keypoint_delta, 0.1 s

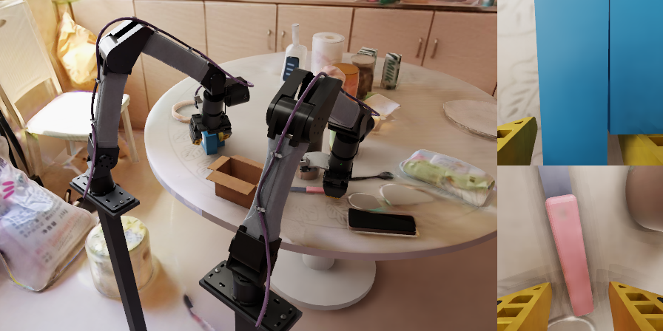R 224 710 913, -5 98 21, 25 -19 95, 44. L -120 687 1122, -14 94 32, 94 2 35, 61. Camera 730, 0 57 82, 100 0 0

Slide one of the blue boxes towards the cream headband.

R499507502503499502502501493 L497501509509501498500502496
